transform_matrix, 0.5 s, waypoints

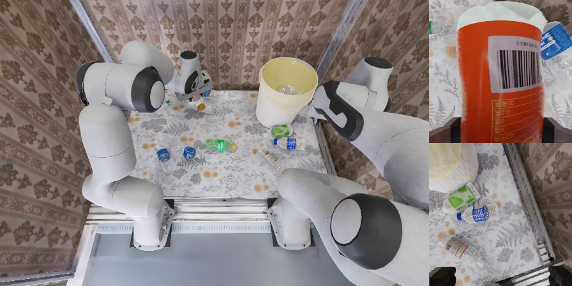R 272 -431 309, -2 -1 -100, -34 -94 2, 78. L 584 126 141, 8 0 -100, 46 -89 3, 55. Camera -169 6 952, 49 2 -87, 0 -100 -3
right matrix: 0.940 -0.341 -0.023 0.272 -0.341 -0.940 -0.012 -0.431 -0.017 0.019 -1.000 0.309; gripper: 0.078
left matrix: 0.884 0.461 0.076 0.584 0.462 -0.887 0.001 0.126 0.068 0.034 -0.997 0.141; gripper: 0.055

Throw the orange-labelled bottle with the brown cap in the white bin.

right matrix: 0.939 -0.342 -0.023 0.272 -0.342 -0.940 -0.012 -0.431 -0.017 0.019 -1.000 0.309
left matrix: 0.881 0.233 0.413 0.564 0.259 -0.966 -0.008 0.021 0.397 0.114 -0.911 0.273; gripper: 0.050
